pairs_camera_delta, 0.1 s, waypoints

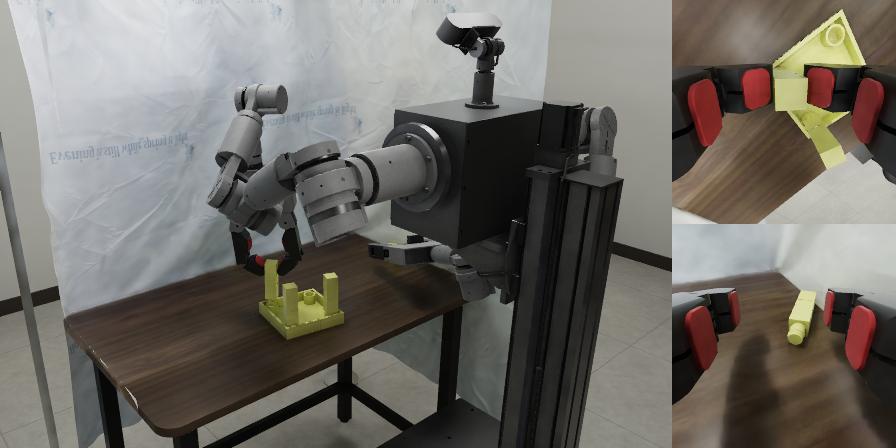R 172 72 1900, -30 -2 95, 95 -9 30, 106. L -168 128 1606, 10 92 37, 99 -5 -16, 3. Camera 784, 0 -94 -34

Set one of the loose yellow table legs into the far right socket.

R: position x=+0 y=-1 z=+1 rotation rx=+0.2 ry=+0.0 rz=+0.2 grip=-1 | L: position x=+0 y=+6 z=+2 rotation rx=+0.6 ry=+0.0 rz=+0.7 grip=-3
